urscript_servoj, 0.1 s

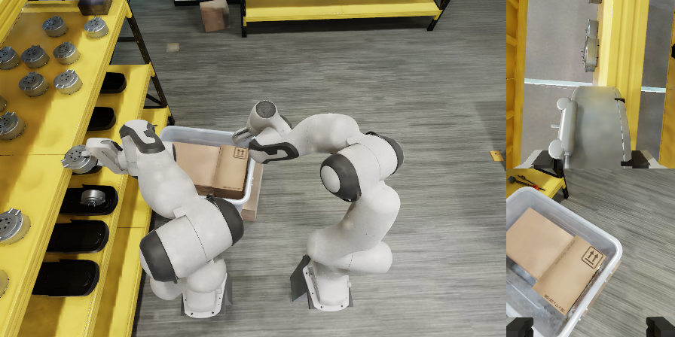R joints -14 14 40 -129 -22 158 62, 537 22 241, 31 14 -94, 43 -90 0, 76. L joints 51 -28 -23 -153 100 120 -1, 330 579 433, -1 100 -3, 7 -3 -100, 44. Camera -196 50 1261, 49 -2 -87, -5 -100 -1
servoj([-0.2495, 0.2374, 0.7031, -2.2446, -0.3802, 2.7496, 1.0864]) # right
rq_move(5) # right
servoj([0.8822, -0.4832, -0.4041, -2.6775, 1.7452, 2.0947, -0.0235]) # left
rq_move(110) # left

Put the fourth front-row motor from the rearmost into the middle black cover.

rq_move(0) # right
servoj([0.8264, -0.5041, -0.4796, -2.6826, 1.6162, 2.0071, -0.0082]) # left
rq_move(255) # left
